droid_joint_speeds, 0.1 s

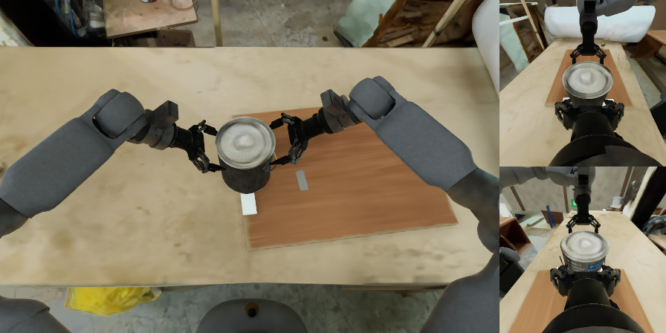R joints -146 -53 102 71 66 -8 -66, 549 -34 180, -8 78 -62, 99 10 0, 102. L joints 137 38 -96 -87 -66 24 54, 535 84 178, 10 -69 -72, -99 -13 -1, 102. Camera 157 22 912, 42 -1 -91, -1 -100 1

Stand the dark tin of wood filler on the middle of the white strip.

[-0.05, 0.01, -0.03, -0.01, -0.04, 0.04, 0.02, 0.00, 0.06, 0.00, 0.02, -0.01, 0.01, -0.03, -0.05, 0.00]
